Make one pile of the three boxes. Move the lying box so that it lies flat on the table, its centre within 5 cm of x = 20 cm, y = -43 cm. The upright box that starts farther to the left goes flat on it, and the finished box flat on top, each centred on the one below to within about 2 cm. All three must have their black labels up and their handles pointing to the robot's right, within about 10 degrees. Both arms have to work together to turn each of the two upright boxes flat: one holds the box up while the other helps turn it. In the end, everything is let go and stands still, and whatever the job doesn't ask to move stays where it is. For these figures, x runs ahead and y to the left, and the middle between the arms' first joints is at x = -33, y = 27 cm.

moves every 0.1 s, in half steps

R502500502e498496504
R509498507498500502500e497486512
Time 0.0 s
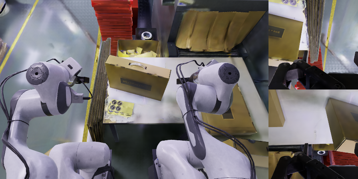C560 R569679363498589546400498500087e553632215 L427676364501587549400500503087e438634213

R522494516496500502500e493472527
R537490529494498505500e489452549
R558486543493498507500e485432574
R578484557491498509500e484412600
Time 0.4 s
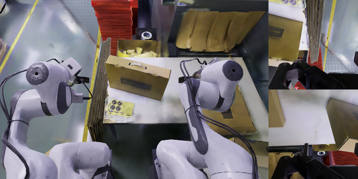C560 R573678365496589545400496500087e552628219 L427676364501587549400500503087e438634213

R599486571489498509500e486400628
R621492583487498511500e493394653
R641502591487498511500e503394677
R664514597487498511500e517400697
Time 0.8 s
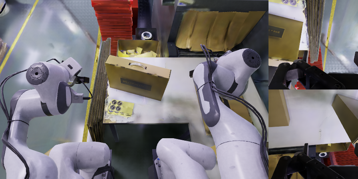C560 R588678374491591541400490500087e551617235 L427676364501587549400500503087e438634213

R686530597489498509500e535412712
R706546593491500509500e552430722
R725562585491500507500e570452726
R740578573493500507500e588474727
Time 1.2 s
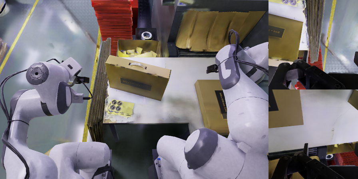C560 R616684383488592537401486502087e556607262 L427676364501587549400500503087e438634213

R749596560494500505500e606498721
R683572545e584508663
R684582532e593526654
R689592518498498498500e602542643
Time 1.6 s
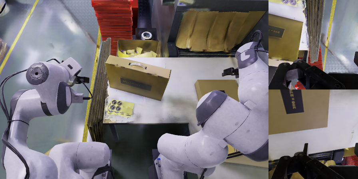C560 R645699387487593535401485504087e568608286 L427676364501587549400500503087e438634213

R711610500e616560641
R725632480498496496500e630578638
R720646467496496496500e637594627
R703648460496494496500e633604612
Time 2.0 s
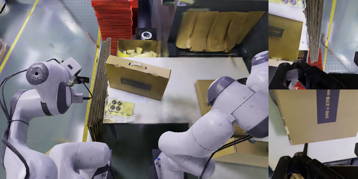C560 R675718381489594533401486505087e584616303 L427676364501587549400500503087e438634213

R681642458498492496500e625608592
R657628457498490496500e611608572
R631612459500490496500e596600555
R605592466500492496500e578588539
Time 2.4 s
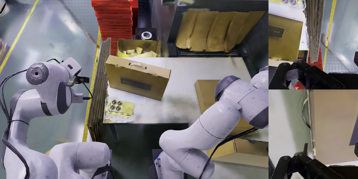C560 R696739371490595530401488503087e599629313 L427676364501587549400500503087e438634213

R582568476502492498500e561572526
R557540488502494498500e542552518
R536514501504494500500e527534511
R523498508504496500500
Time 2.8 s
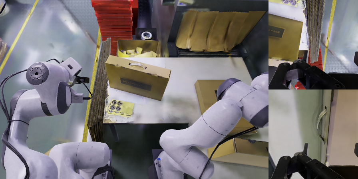C560 R703747367490595529401489502087e605636316 L427676364501587549400500503087e438634213

R515490511
R511488511
R509490507
R509492507
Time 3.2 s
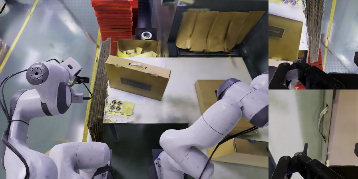C560 R704747368490595530401490501087e605637316 L427676364501587549400500503087e438634213

R509494505
R506498503
hold
hold
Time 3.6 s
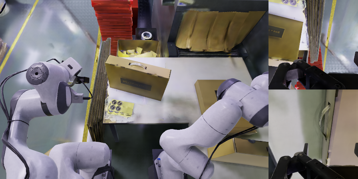C560 R705746369490595531401489500087e606638316 L427676364501587549400500503087e438634213

hold
hold
hold
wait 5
R500500498500500500460
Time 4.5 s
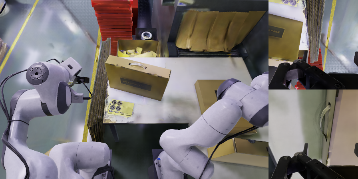C560 R705746369490595531401489500086e606638316 L427676364501587549400500503087e438634213

R500502498500500500460
R502506500500500500460
R504510500500498500460
R508518501500498500460
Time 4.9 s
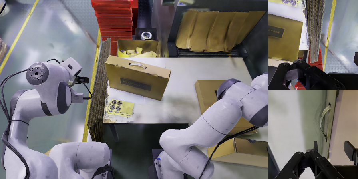C560 R705746368490595531401489500050e606638316 L427676364501587549400500503087e438634213

R512524503500498500461
R517530504500498500471
R519532506500498500481
R519530508500498500490
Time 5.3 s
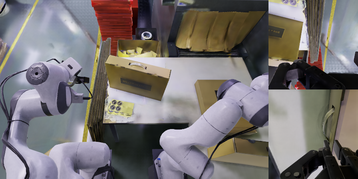C560 R707750368490595530401490499016e608640317 L427676364501587549400500503087e438634213

R517526510
R513518511
R511514511
R507528509
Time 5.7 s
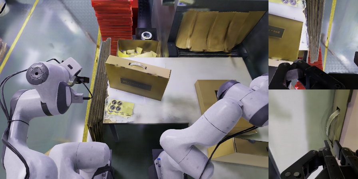C560 R708752368490595529401490499016e609643318 L427676364501587549400500503087e438634213

R505544510
R503550508
R505552508
R507540507
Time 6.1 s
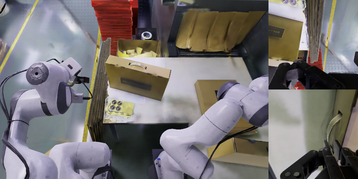C560 R707758368488595529401488498016e611646319 L427676364501587549400500503087e438634213

R507528509
R499516510
R491510511
R485506510
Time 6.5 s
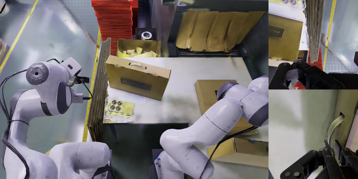C560 R707761369488595530401488498016e611647319 L427676364501587549400500503087e438634213

R480506506
R480506502
R478506502
R478508502
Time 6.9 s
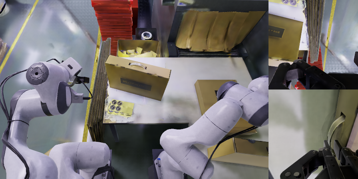C560 R707762369489595530401489498016e611647319 L427676364501587549400500503087e438634213

R478512502
R478516504
R478520504
R478524504
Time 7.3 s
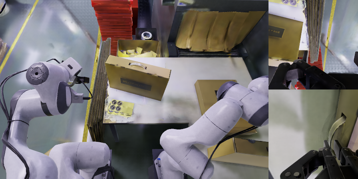C560 R707762369489595530401489499016e611647319 L427676364501587549400500503087e438634213

R480528504
R480530504
R480532504
R482530504
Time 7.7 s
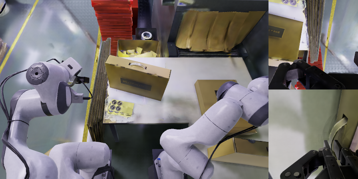C560 R707764369490595530401490499016e611648319 L427676364501587549400500503087e438634213

R482528504
R484520504500500500484
R488514503500500500484
R490510503500500500487
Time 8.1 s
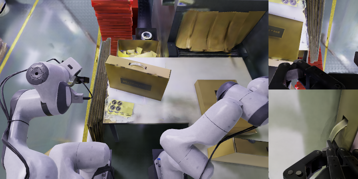C560 R706765369489595530401489498005e612648320 L427676364501587549400500503087e438634213

R494504503502500500495
R498496502502500500495
R502490502502502500495
R502482504
R503472506
R504468524
R506466542
R509466571
R509472596
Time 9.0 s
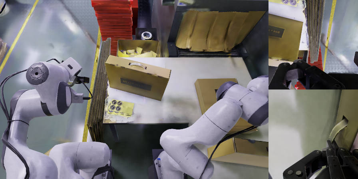C560 R707763373489594531401490497005e611649320 L427676364501587549400500503087e438634213

R509480612498506500495
R511488617498508500495
R508492588496508502495
R512494583496508502495
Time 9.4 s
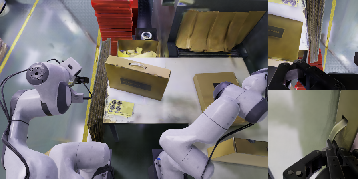C560 R707762387490594532401490497005e612654324 L427676364501587549400500503087e438634213

R514494579496508502495
R515490567496508500495
R515490569496508500494
R512488565496508500494
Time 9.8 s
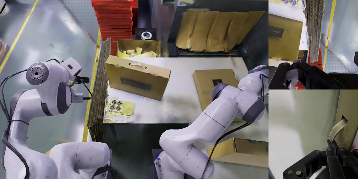C560 R708763395489594532401489498006e613661326 L427676364501587549400500503087e438634213

R512488563496508500494
R512488557496508500494
R510488545496508500494
R510488539496508500494
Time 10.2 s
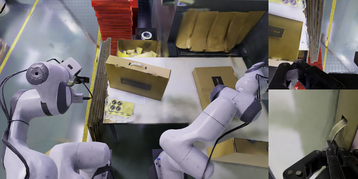C560 R709763402489594532401489498006e614666328 L427676364501587549400500503087e438634213

R509488533498508500494
R509486531498508500494
R511486529498508500494
R511486529498508500494
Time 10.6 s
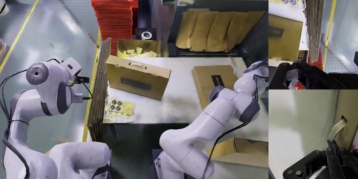C560 R709763405489594532401489498006e615669328 L427676364501587549400500503087e438634213

R511486529498508500494
R510486523498508500494
R510484517498508500494
R509484513498508500494
